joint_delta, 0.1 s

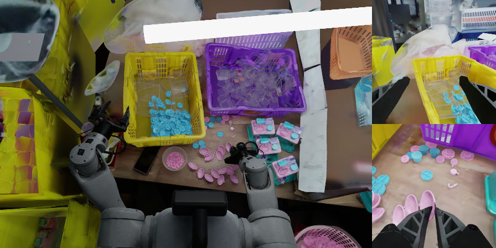R joints -113 -73 91 -122 0 54 21, 383 -187 59, 63 22 -74, 33 -94 0, 9. L joints 94 -83 -125 -128 5 47 -53, 460 308 324, 94 -24 -24, -25 -97 -2, 82. Camera 16 27 1188, 39 1 -92, 3 -100 0

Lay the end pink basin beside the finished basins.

R489505504500525493473491
